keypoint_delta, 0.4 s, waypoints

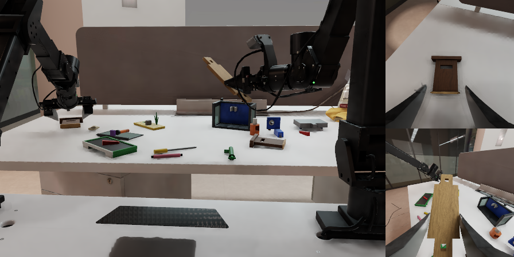R 104 84 845, -79 12 60, 61 5 79, 55. L -406 227 1121, -21 69 70, 96 0 29, 75. Camera 264, 0 23 97, 100 0 0

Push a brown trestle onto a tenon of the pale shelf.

R500500500525502532475498468 L492520520496501499504501502
